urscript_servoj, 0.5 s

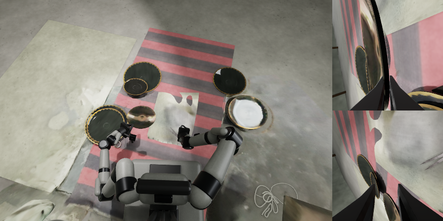R joints -86 27 -124 -107 -120 -29 -51, 398 -109 215, 79 3 -62, -62 12 -78, 28. L joints 24 36 20 -110 -53 -46 -30, 432 249 152, 66 -52 -55, -50 24 -83, 5. Camera -25 -8 1389, 43 1 -90, 3 -100 0
servoj([-1.5080, 0.4662, -2.1600, -1.8687, -2.0891, -0.4981, -0.8837]) # right
rq_move(175) # right
servoj([0.4260, 0.6311, 0.3521, -1.9175, -0.9315, -0.7996, -0.5245]) # left
rq_move(240) # left

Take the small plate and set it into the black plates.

servoj([-1.5405, 0.5852, -2.1571, -1.8618, -2.1081, -0.5045, -0.7611]) # right
rq_move(159) # right
servoj([0.5412, 0.6162, 0.4805, -1.9578, -0.9298, -0.7293, -0.4837]) # left
rq_move(255) # left
